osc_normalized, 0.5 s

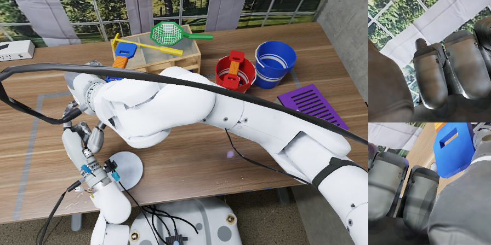R 526 126 315, 83 -29 -47, -32 -95 1, 47, tips -62 -134 235, -58 -194 236, -23 -143 136, -2 -144 133, 17 -150 125. L 533 206 206, 89 -45 -6, 45 89 -1, 75, tips -88 121 221, -90 210 221, -45 148 126, -24 151 123, -4 157 116. Camera 158 3 772, 46 -6 -89, -15 -99 -1

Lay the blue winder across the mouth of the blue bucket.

[0.068, -0.465, 0.023, -0.009, -0.031, -0.048, 1.00, 0.000, 0.000, 0.000, 0.000, 0.000, 0.000, 0.000, 0.000, 0.000, 0.000, 0.000, 0.000, 0.000, 0.000, 0.000, -0.062, 0.089, 0.004, 0.000, 0.000, 0.000, -0.63, 0.000, 0.000, 0.000, 0.000, 0.000, 0.000, 0.000, 0.000, 0.000, 0.000, 0.000, 0.000, 0.000, 0.000, 0.000]
